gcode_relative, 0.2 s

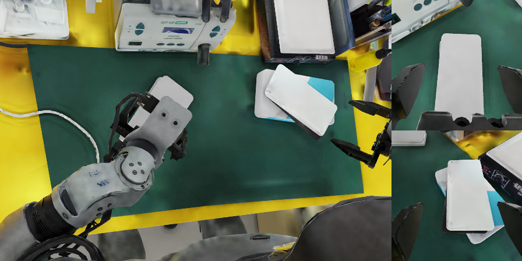R 229 -276 110, 46 72 -52, 84 -54 -1, 81. L 230 75 80, 61 -43 -66, -57 -82 1, 81. Camera 135 208 684, 11 -30 -95, 0 -95 30

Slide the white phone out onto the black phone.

M2
